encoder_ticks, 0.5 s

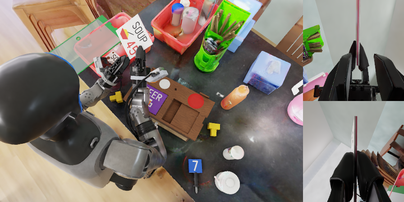R joints -25 -16 41 -10 81 -30 9, 326 -1 271, 81 34 47, 54 -15 -83, 3. L joints -9 13 -23 -5 -93 -5 -39, 285 36 244, 72 -37 58, -57 16 81, 26. Camera -4 -202 809, 31 15 -94, 43 -90 -1
1764,1861,2513,1939,2972,1706,2145,3,1949,2197,1784,1990,989,1992,1608,26

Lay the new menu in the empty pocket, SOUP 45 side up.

1764,1861,2513,1939,2972,1706,2145,0,1989,2215,1782,1986,991,1997,1570,26
